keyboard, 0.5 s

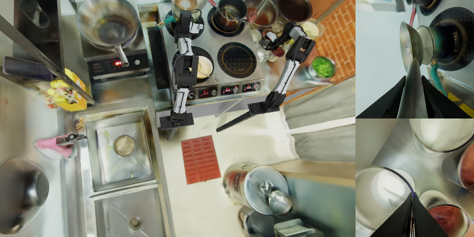R 811 1095 845, -21 97 15, 65 2 76, 3. L 123 822 812, 11 34 93, -13 94 -33, 31. Camera 1382, 10 97 23, 100 -10 0

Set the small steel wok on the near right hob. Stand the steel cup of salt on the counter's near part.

R> d17 f3 s55 e6 x3 L> d15 r5 s22 x31
